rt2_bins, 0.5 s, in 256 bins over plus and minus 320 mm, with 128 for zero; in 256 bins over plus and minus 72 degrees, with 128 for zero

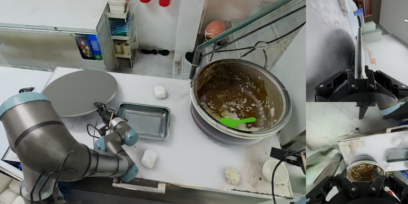R 376 -371 426, 49 -1 -87, 0 100 -1, 88. L 538 423 103, 48 85 -22, 22 12 97, 43. Camera 78 -34 989, 54 16 -83, 29 -96 0

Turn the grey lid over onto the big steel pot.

0 128 128 128 128 128 128 0 128 128 128 128 128 128 255
